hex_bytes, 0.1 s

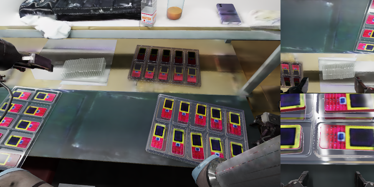R 512 731 243, -25 97 7, 28 0 96, 88. L -343 339 338, 3 88 48, -100 0 6, 88. Camera 754, -3 83 56, 100 4 0

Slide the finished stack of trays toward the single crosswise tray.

83C7F9811800800800000800800800800800800000
